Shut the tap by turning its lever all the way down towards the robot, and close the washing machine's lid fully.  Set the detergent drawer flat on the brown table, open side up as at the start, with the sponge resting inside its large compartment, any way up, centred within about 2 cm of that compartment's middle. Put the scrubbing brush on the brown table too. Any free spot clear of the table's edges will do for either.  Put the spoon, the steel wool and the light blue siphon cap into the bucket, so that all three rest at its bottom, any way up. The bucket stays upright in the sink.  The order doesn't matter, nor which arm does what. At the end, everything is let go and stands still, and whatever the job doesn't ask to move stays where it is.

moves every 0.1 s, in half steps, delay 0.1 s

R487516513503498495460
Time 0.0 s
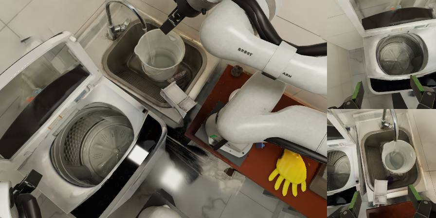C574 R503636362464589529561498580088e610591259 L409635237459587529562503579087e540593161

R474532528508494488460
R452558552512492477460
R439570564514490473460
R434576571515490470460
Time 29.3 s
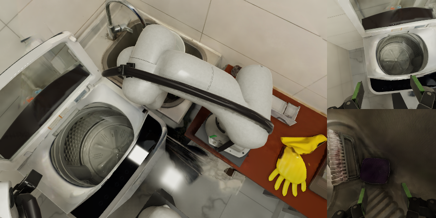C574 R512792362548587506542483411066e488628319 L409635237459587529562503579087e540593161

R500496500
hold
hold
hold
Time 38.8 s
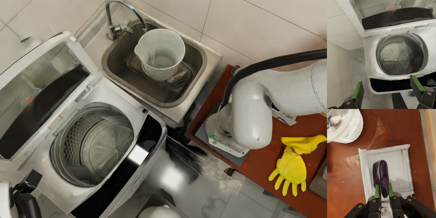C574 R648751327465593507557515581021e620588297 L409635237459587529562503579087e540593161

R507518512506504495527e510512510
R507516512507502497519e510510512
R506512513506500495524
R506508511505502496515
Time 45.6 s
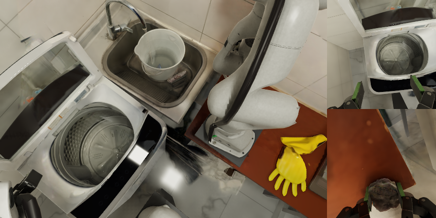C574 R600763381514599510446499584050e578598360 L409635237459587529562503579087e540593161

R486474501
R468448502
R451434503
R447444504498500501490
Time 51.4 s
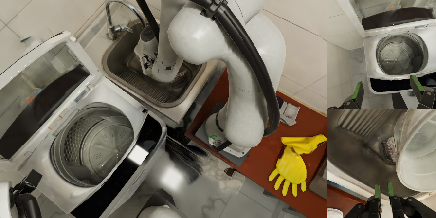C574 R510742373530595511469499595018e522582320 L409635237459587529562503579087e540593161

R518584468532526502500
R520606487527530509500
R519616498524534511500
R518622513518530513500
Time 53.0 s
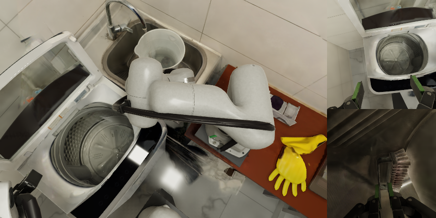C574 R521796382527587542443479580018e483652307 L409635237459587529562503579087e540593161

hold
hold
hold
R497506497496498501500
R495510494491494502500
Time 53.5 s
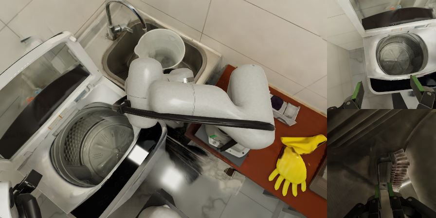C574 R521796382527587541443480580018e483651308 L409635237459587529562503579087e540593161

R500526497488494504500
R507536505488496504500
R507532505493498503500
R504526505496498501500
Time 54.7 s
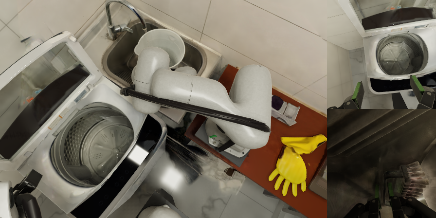C574 R523807383523592533441487579018e487658321 L409635237459587529562503579087e540593161

R501506502
hold
R499504498502500499483
R499504498500500500483
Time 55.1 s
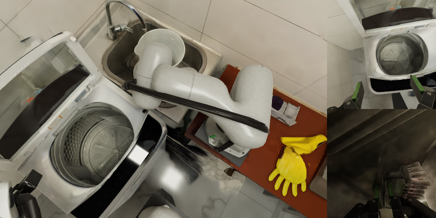C574 R524808383522592532440487579017e488658324 L409635237459587529562503579087e540593161

R499502498500500500485
R500496500500500500493
R501496502
R501496502
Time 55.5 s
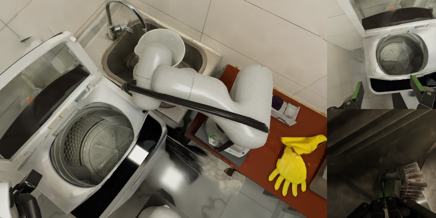C574 R524808383522592532440487579004e488658324 L409635237459587529562503579087e540593161

R500496500
R498496501
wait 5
R491478489
R484458477499502498497
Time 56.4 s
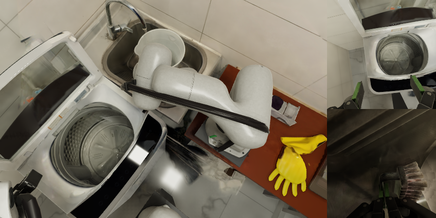C574 R523808383522592532440487579004e488656323 L409635237459587529562503579087e540593161

R481450469496508501497
R483460473495514504497
R484472474493528513497
R484474467491538520497
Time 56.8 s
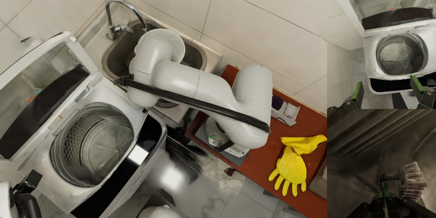C574 R519799377522594528448487584004e487644324 L409635237459587529562503579087e540593161

R480472462489544524497
R482476465488546523497
R481468464488538517497
R477454465490530513497
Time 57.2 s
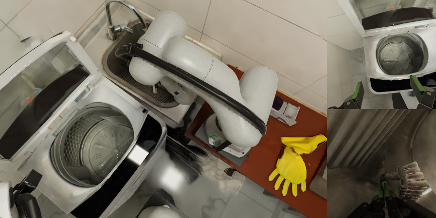C574 R515793370513598515479488597004e494631335 L409635237459587529562503579087e540593161

R474420454494518505497
R470398447494508499497
R476384450498496494497
R483384460499488493497
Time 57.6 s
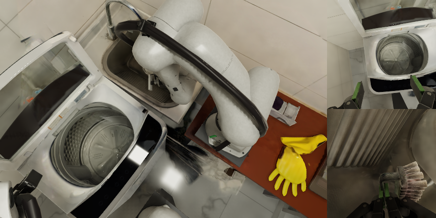C574 R510776362511599510489492599004e502611334 L409635237459587529562503579087e540593161

R506402475501490492497
R519416482501496492497
R543436499498502491497
R557446503498506494497
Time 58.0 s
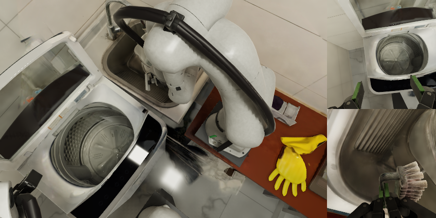C574 R511756356516598510484492598004e512590323 L409635237459587529562503579087e540593161

R587460520496514495497
R605468526496518495497
R619478530495522494497
R618482529495522494497
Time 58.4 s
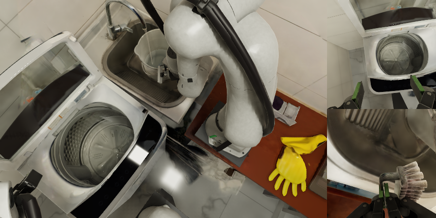C574 R530749360521598506495495600004e524581325 L409635237459587529562503579087e540593161

R620492519495522494497
R622498515495524494497
R623504506495524494497
R623506506495524494497
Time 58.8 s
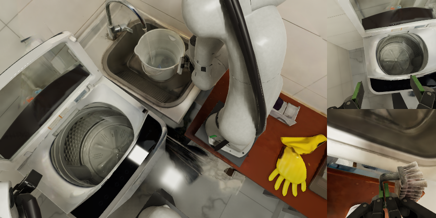C574 R556747363526597497514499599004e535580332 L409635237459587529562503579087e540593161

R623502504495524494497
R623498504497526493497
R617502499497526490497
R609510495497526490497
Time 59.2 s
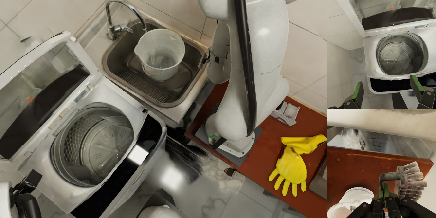C574 R582747363530595489533501594004e543582341 L409635237459587529562503579087e540593161

R581528492495526491497
R558538492497526493497
R529544492498520494497
R519542492498516494497
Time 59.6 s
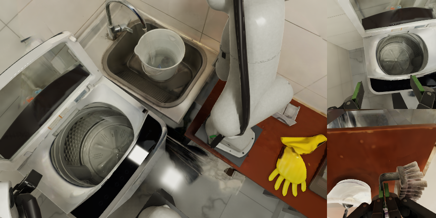C574 R598752360533592480550501587004e548588350 L409635237459587529562503579087e540593161

R512534493499514496497
R513526497500512497497
R506512501502506499514
R500504500500502500511
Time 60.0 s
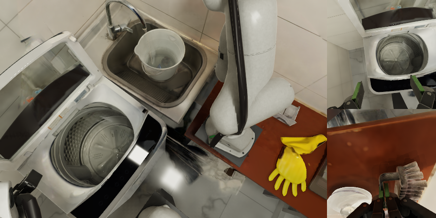C574 R601758359533591477558500582004e548595357 L409635237459587529562503579087e540593161

R497500500500500500518
R496500498500500500509
R496500498500500500506
hold
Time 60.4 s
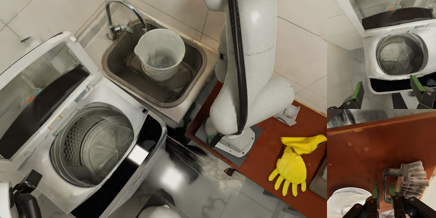C574 R601758358533591477558500582023e548595357 L409635237459587529562503579087e540593161

hold
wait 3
R498472501
R498444501
R496426501
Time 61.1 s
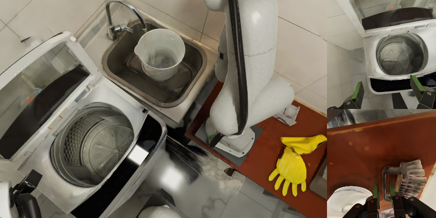C574 R600755359533591477558500582022e548593354 L409635237459587529562503579087e540593161

R496432498497500500500
R497434500
R497426503
R495422494496504498500
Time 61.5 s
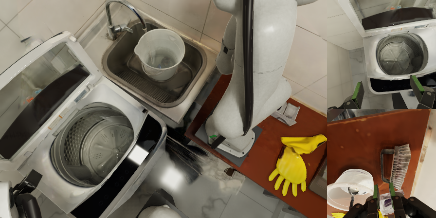C574 R599741359533591476558500581022e552578338 L409635237459587529562503579087e540593161

R497422484493508498500
R504460476493512498500e566470432
R509496467495514497500e524494488
R519536447492520493500
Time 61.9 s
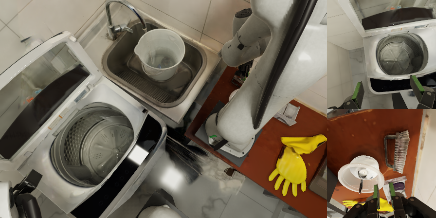C574 R599729355531590470564504577022e563569321 L409635237459587529562503579087e540593161

R510550433489528493500
R507544425488528494500
R504528428489526493500
R497530438491524492500
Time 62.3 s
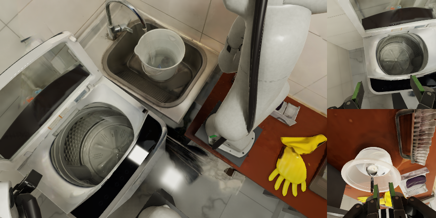C574 R601737340529585456578505562022e553576334 L409635237459587529562503579087e540593161

R497542446491522492500
R503532475495510494500
R500512497
R498496507
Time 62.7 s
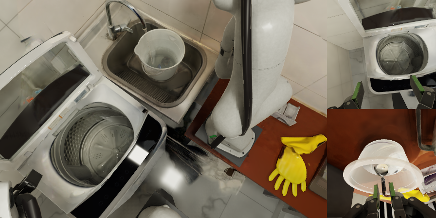C574 R601743331527582449585505553022e550582343 L409635237459587529562503579087e540593161

hold
hold
hold
hold
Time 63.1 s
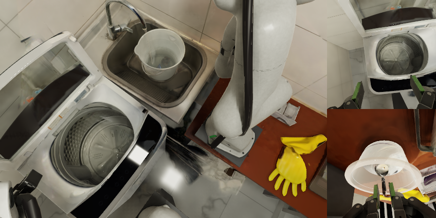C574 R600743332527582449585505553022e550581343 L409635237459587529562503579087e540593161

R510514487497500497500
R514524476497500493500
R514528476497500493500
R507520487
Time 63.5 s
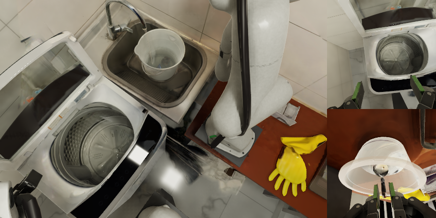C574 R603746328530580448585503553022e549585347 L409635237459587529562503579087e540593161

R504514489
R507512487500502500500
R506512488
R503510495
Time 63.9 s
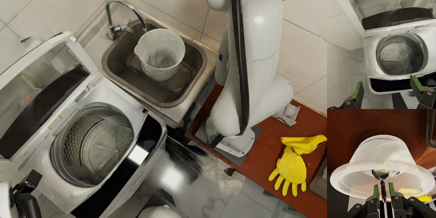C574 R604749325531579447585502553022e548589351 L409635237459587529562503579087e540593161

R502510496
R504510492
R505512491
R502508496
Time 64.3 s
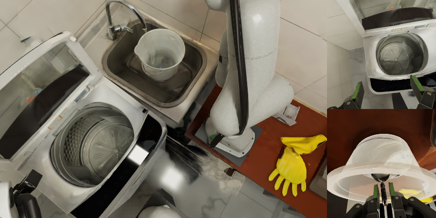C574 R605750324531579447585502553022e548591354 L409635237459587529562503579087e540593161

R499504498
hold
R497500500500500500478
R497500500500500500478
